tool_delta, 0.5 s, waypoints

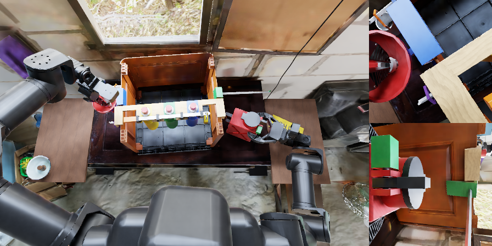R 292 907 261, -90 17 40, 41 0 91, 88. L -341 798 328, 1 100 -4, -50 -3 -86, 7. Camera 1049, -1 96 28, 100 1 0

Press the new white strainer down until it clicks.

R502501500500501500459 L501502519500500500499
